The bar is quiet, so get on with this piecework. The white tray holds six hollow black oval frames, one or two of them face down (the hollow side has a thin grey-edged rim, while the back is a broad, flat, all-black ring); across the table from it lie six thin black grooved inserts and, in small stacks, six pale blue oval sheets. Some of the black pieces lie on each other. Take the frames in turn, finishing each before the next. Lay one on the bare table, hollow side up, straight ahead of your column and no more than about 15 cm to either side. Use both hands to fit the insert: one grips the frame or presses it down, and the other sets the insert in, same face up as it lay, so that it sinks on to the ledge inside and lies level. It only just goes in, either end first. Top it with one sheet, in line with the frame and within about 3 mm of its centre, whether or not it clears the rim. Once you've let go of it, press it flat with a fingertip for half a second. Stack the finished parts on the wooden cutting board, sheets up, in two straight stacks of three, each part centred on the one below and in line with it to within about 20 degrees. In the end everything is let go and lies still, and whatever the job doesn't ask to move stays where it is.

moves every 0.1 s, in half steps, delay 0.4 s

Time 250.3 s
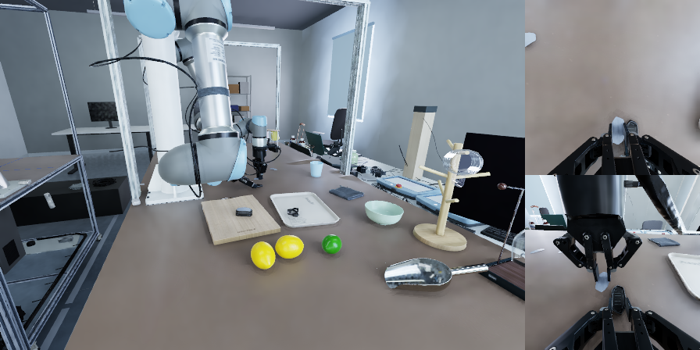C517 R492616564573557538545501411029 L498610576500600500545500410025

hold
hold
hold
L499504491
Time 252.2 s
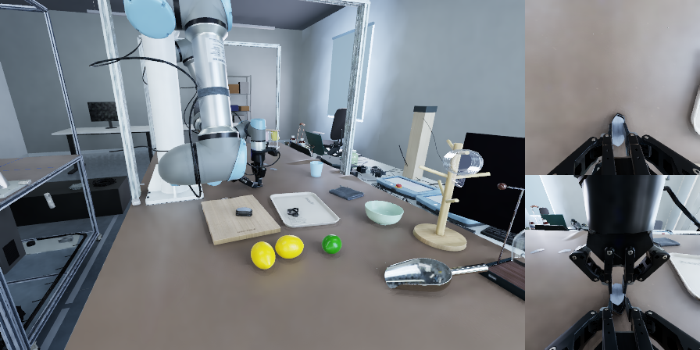C517 R492616564573557538545501411029 L497613567500600500545500411025

L501506497
hold
hold
hold
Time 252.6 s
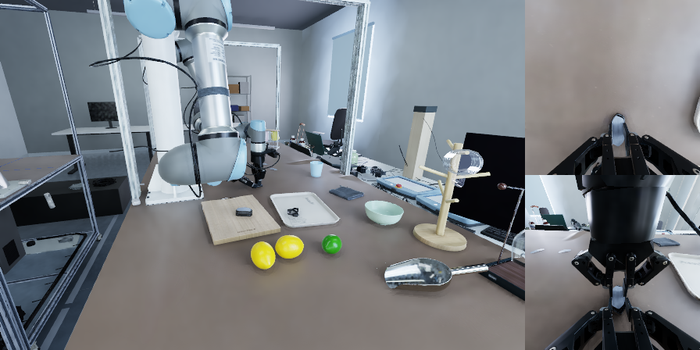C517 R492616564573557538545501411029 L496615566500600500545500411025

L498502501500500500514
L498502501500500500509
L498500501500500500509
L498500501500500500509
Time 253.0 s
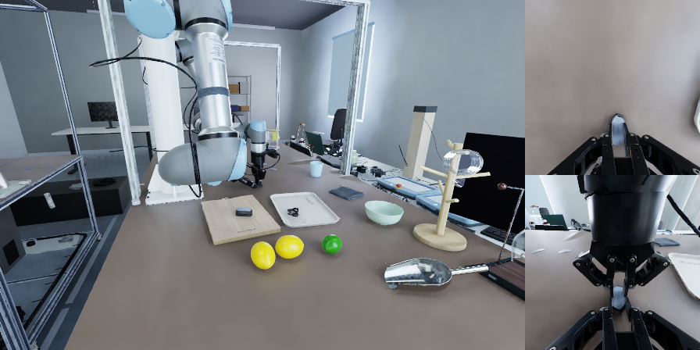C517 R492616564573557538545501411029 L496615566500600500545500411025

L498496501
L501492502
L501492502500500500466
L501492502500500500466
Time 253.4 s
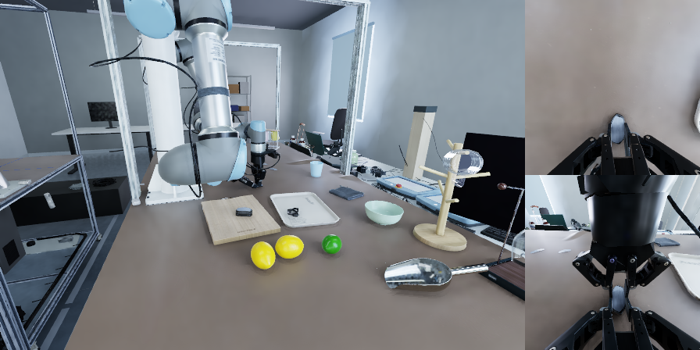C517 R492616564573557538545501411029 L496615566500600500545500411031

L501494502500500500466
L501496502
L503498501500498500480
L504502500500498500494
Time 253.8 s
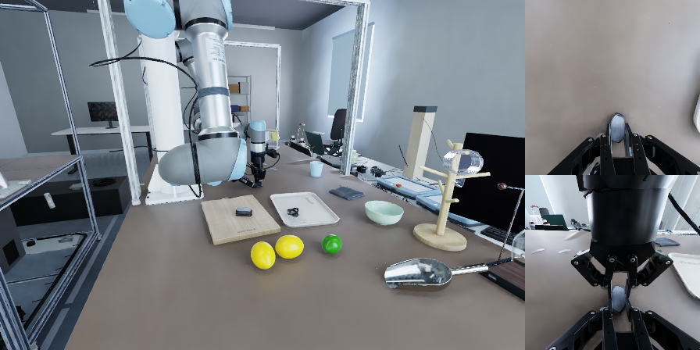C517 R492616564573557538545501411029 L496615566500600500545500411033

L504504500500496500500
L506504499
L508504498500494500500
L506502499
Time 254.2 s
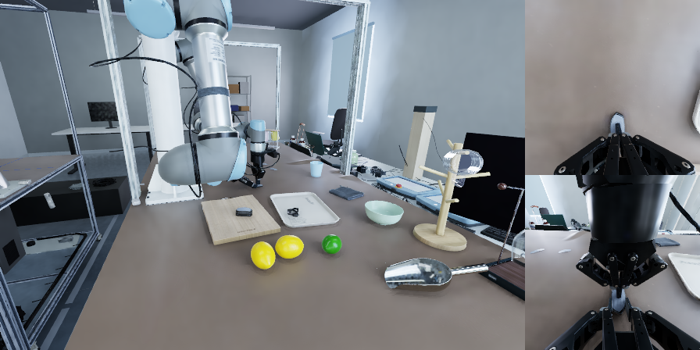C517 R492616564573557538545501411029 L496614565500600500545500411000

L504504500
L503504501
L501504502
L499504503
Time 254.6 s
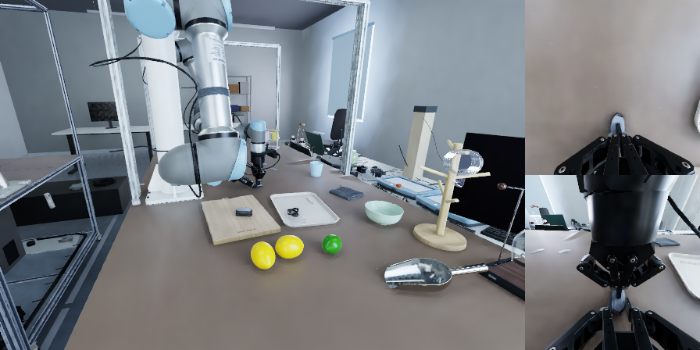C517 R492616564573557538545501411029 L496615566500600500547500412000

L499504503
L498506504
L498506504
L498504504
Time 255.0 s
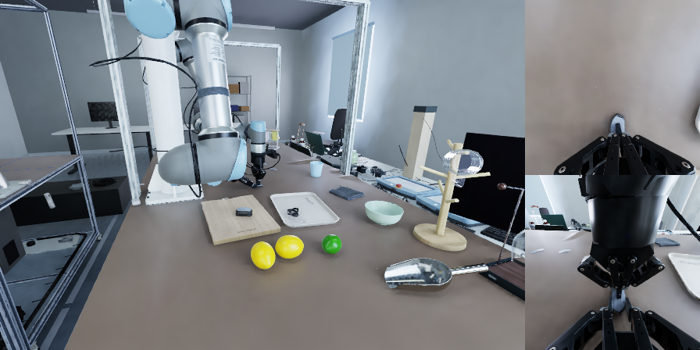C517 R492616564573557538545501411029 L496616566500600500548500412000

L498504504
L498504504
L498504504
L498504504
L498504504
L498504504
L498504504
L499504503
L499504503
L499504503
L499504503
L499504503
L499504503
L499504503
L499504503
L499504503
L499504503
L498500501
L500498500
L500486500500500500540
L498474501500500500540
L499462503500500500540
L499456503500500500540
L500454504500500500532
L500464504500500500518
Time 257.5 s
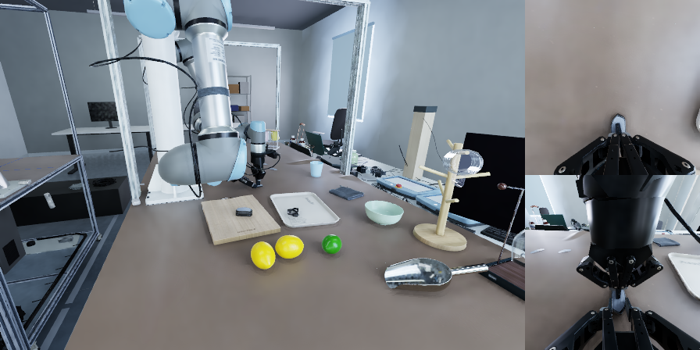C517 R492616564573557538545501411029 L496616566500600500548500412000

L500476504500500500506
L502486503500500500505
L502492503
L501496502
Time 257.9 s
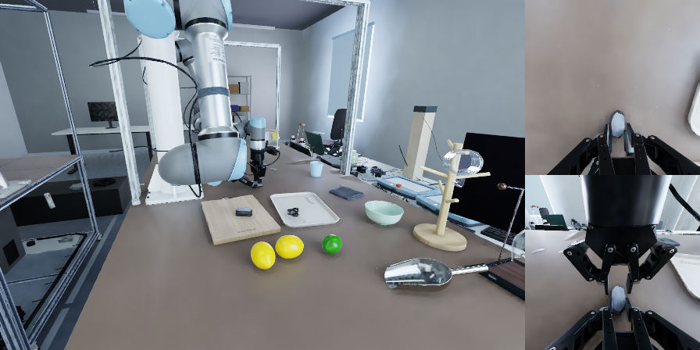C517 R492616564573557538545501411029 L496610566500600500548500412040

hold
hold
hold
hold
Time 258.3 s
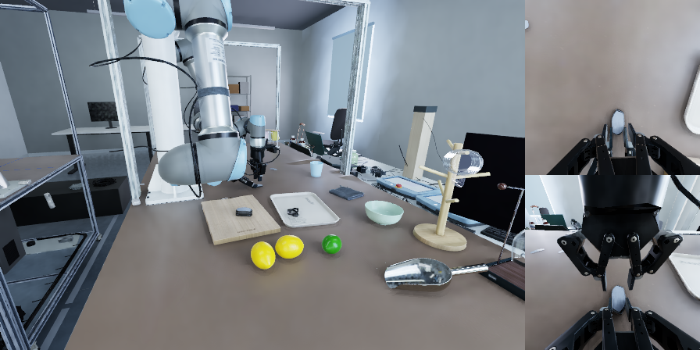C517 R492616564573557538545501411029 L496609566500600500548500412046

L502502499499502498500
L504502500496504498500
L511504498492508495500
L515504498488512491500
L521504497484518489500
L526504496479522484500
L530502496476528479500
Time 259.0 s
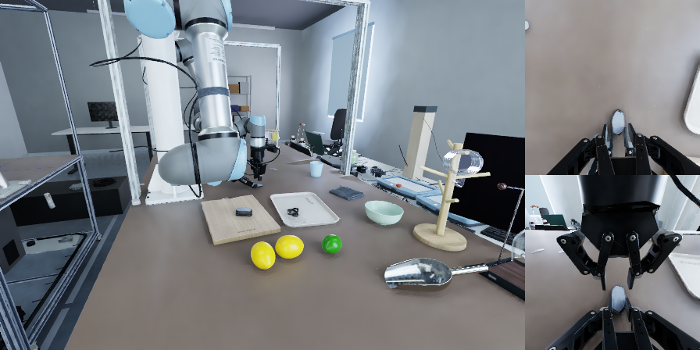C517 R492616564573557538545501411029 L496609566500600500548499412046

L534498498471532475500
L535492500468538470500
L534484503465542465500
L532474507463544461500
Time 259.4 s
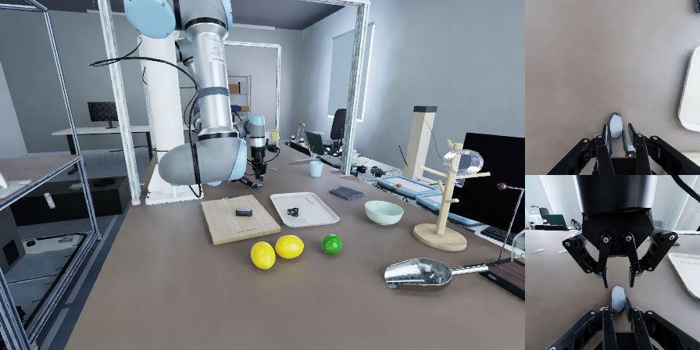C517 R492616564573557538545501411029 L498609566505600493541492409046

L526464512461548458500
L520454518461550453500
L513442525460552449500
L502430531460554445500
